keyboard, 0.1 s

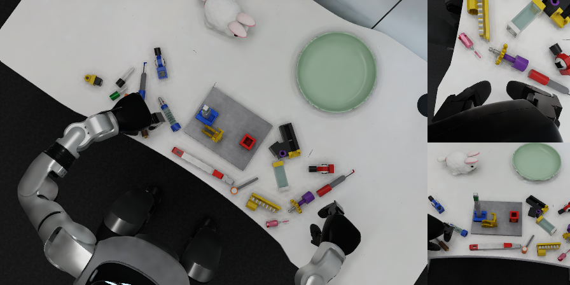R 245 1323 -88, -29 94 18, 51 0 86, 20, tips -10 62 133, -10 90 131, -47 33 64. L -172 1358 135, 5 98 -17, 96 0 29, 24, tips 5 66 124, 7 97 131, 44 39 55. Camera 1392, 0 100 7, 100 0 0

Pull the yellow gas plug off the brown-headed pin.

R> x2 L> f4 s1 x2
